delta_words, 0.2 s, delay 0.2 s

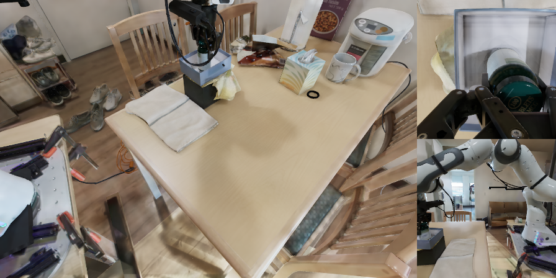R -9 394 715, 0 100 -1, -66 0 75, 51. Camera 586, 1 78 62, 100 -1 0

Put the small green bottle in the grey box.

R right 4 down 9 away 6 cw 1 open 27
